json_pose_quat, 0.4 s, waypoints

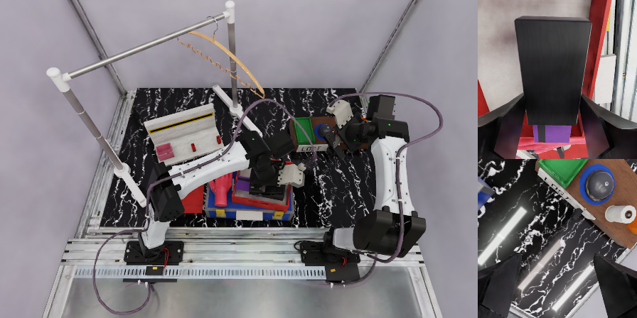R 313 -327 227, 55 26 -79, 66 -72 21, 84. L 183 -64 162, -7 -31 -95, -98 18 1, 58. Camera -171 12 947, 50 0 -86, 0 -100 0
{"right": {"position": [0.313, -0.327, 0.227], "rotation": [0.015, -0.871, -0.371, -0.321], "gripper": 0.084}, "left": {"position": [0.183, -0.064, 0.162], "rotation": [0.126, 0.631, -0.759, 0.099], "gripper": 0.058}}

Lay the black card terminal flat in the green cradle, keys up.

{"right": {"gripper": 0.085}, "left": {"position": [0.187, -0.073, 0.181], "rotation": [0.129, 0.630, -0.758, 0.110], "gripper": 0.045}}
